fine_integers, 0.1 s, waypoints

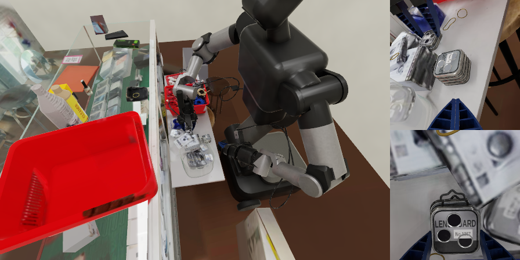R 322 -131 23, -1 18 -98, 100 -7 -2, 45. L 166 45 65, 48 -76 -44, -85 -27 -45, 0. Camera 424 535 938, -13 -57 -81, -98 22 0
32208,-13132,2341,-21937,-20396,-1742,4528,16599,4462,6461,17777,-17186,14987,0

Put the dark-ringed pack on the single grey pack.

32122,-13096,2337,-21912,-20426,-1751,5744,16648,4502,6487,17803,-17154,14987,0
